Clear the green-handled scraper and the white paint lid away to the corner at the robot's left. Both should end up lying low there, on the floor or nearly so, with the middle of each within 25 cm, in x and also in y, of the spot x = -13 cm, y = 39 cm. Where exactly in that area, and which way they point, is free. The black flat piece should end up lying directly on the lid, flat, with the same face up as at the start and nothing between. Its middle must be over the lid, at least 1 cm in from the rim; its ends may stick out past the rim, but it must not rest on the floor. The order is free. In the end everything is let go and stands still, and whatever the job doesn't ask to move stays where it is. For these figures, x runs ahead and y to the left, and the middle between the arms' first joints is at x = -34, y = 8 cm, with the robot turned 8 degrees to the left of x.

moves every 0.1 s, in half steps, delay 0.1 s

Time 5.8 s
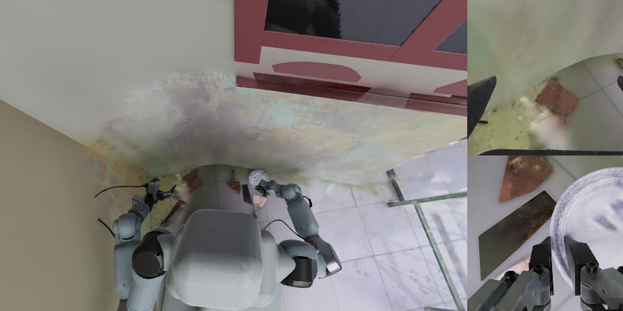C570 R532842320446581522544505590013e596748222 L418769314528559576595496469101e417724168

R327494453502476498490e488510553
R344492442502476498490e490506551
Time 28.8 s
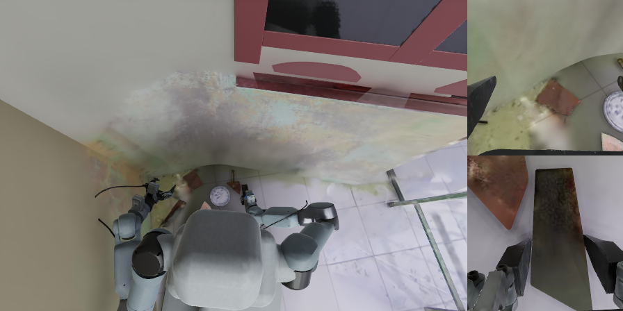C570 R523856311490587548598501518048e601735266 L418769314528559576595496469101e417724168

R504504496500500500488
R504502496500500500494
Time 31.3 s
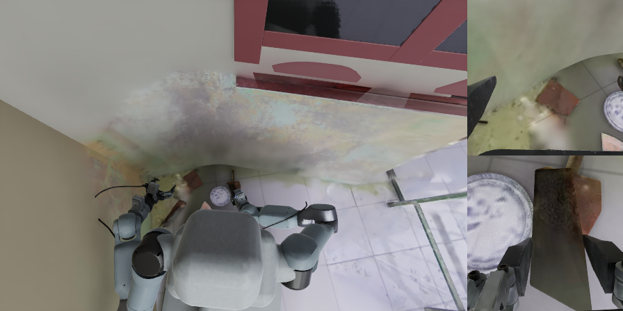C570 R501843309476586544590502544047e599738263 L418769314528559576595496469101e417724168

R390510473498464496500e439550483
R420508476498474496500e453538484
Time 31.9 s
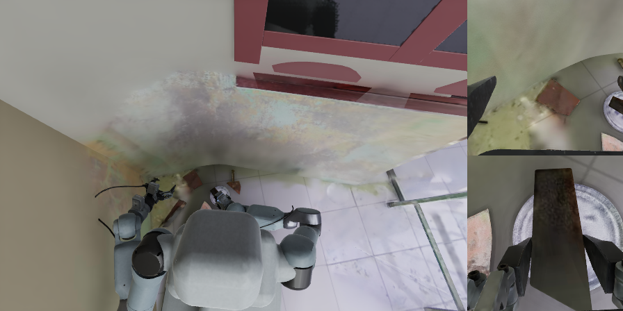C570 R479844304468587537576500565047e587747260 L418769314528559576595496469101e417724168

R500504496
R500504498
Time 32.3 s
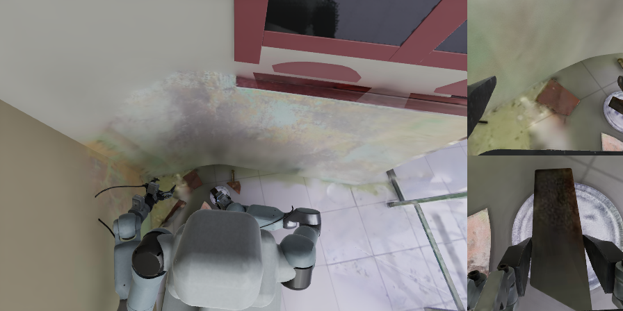C570 R479844304468587537576500565047e587748260 L418769314528559576595496469101e417724168

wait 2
R500514498
R500524500
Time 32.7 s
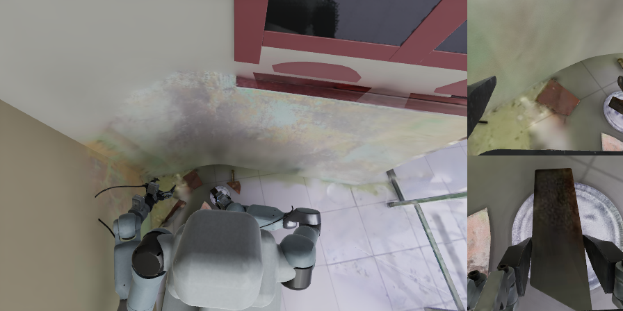C570 R479845304468587537576500565047e587748260 L418769314528559576595496469101e417724168

R502526498
R502522500
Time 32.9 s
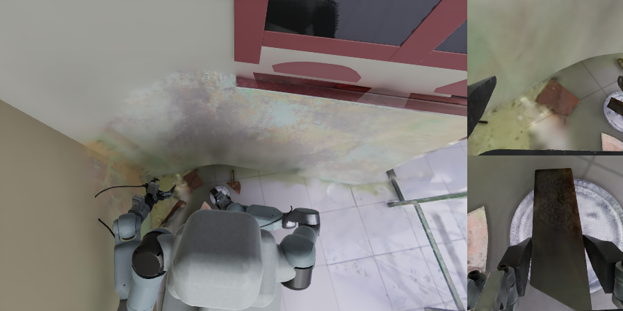C570 R479848304468587537576500565047e586748260 L418769314528559576595496469101e417724168

R500518498e495496518
R500514500e494494520
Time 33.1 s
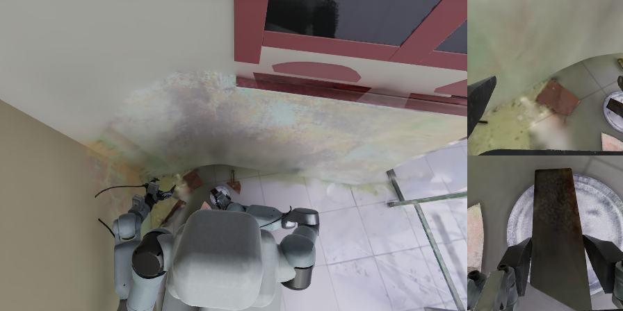C570 R479849304468587537576501565047e585748261 L418769314528559576595496469101e417724168

R502512502
R500512502
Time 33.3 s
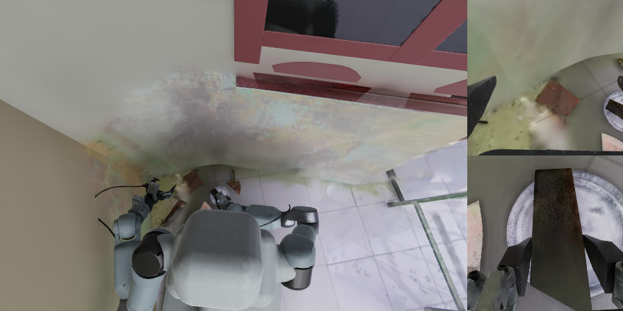C570 R479851304468587537576500565047e585748262 L418769314528559576595496469101e417724168

R498512498
R500512498
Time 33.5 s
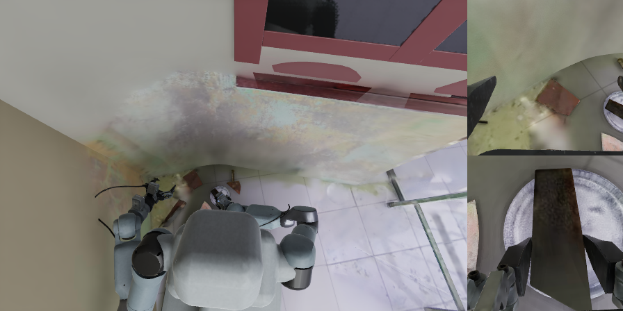C570 R479851304468587537576500565047e584748262 L418769314528559576595496469101e417724168

R500508498
hold
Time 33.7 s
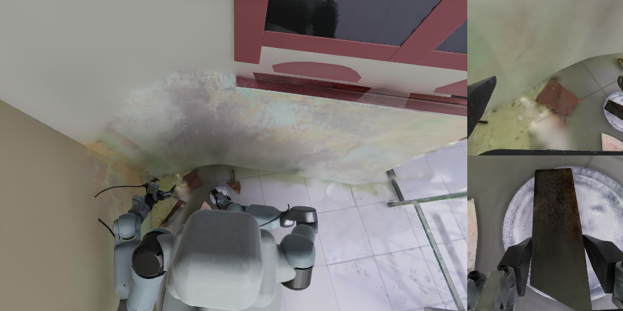C570 R479853304468588537576500565047e584748262 L418769314528559576595496469101e417724168

hold
hold
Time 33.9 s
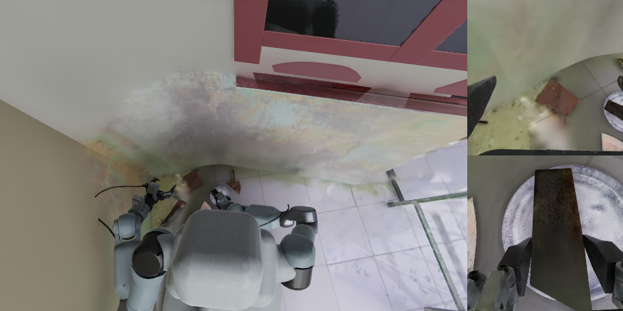C570 R479853304468588537576500565047e584748262 L418769314528559576595496469101e417724168

R500500500500500502514
R500500500500500502513
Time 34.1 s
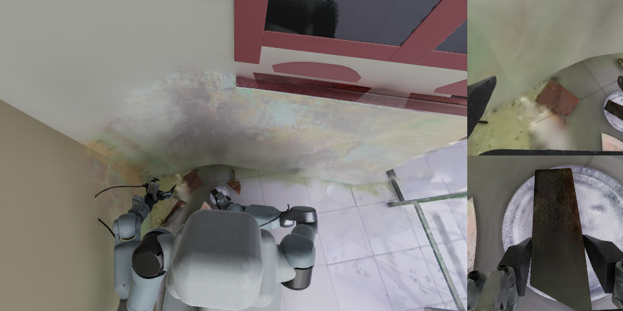C570 R478853304468587537576501565049e584748262 L418769314528559576595496469101e417724168

R504502500500500500510
hold
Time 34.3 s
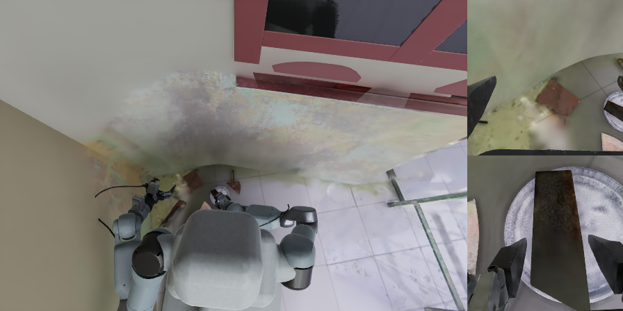C570 R478853304468587537576501565059e584748262 L418769314528559576595496469101e417724168

hold
hold
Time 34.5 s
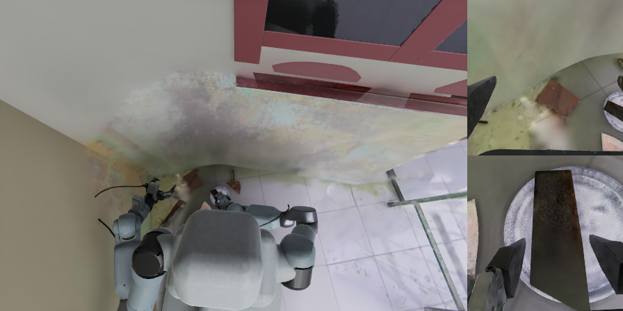C570 R478853304468587537576501565059e584748262 L418769314528559576595496469101e417724168

hold
R500476500
R500452500
R498424496500500502512
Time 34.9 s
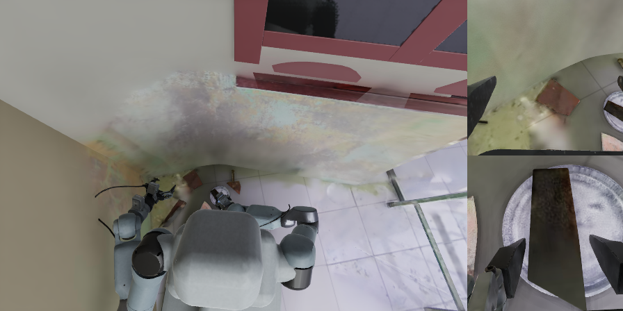C570 R480851304468588536576500565059e585747262 L418769314528559576595496469101e417724168

R499406492500500502512
R499398486500500502522e533470519
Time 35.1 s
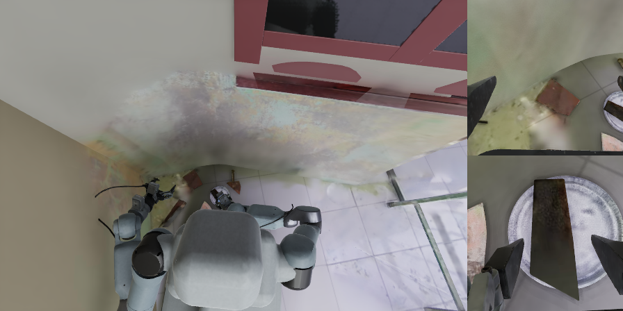C570 R481843303469588536576500565066e588746263 L418769314528559576595496469101e417724168

R495394486502500504516e530466526
R495434490502498502510
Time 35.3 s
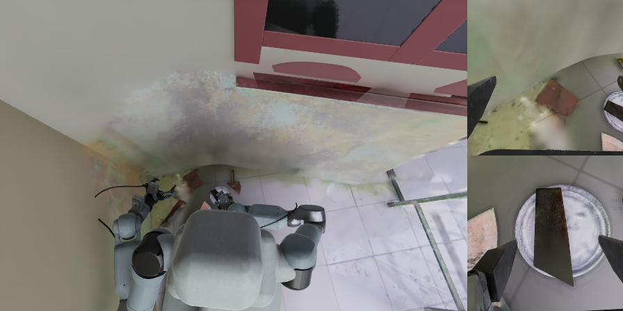C570 R481831302469587537577500564082e592742265 L418769314528559576595496469101e417724168

R493476491
R496496496
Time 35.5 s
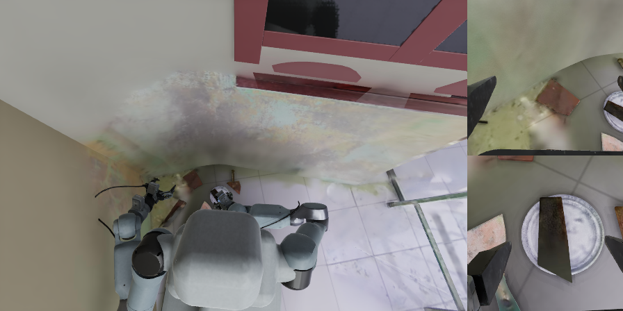C570 R481828302468587537576500565084e593741266 L418769314528559576595496469101e417724168

R498498498
R496498498
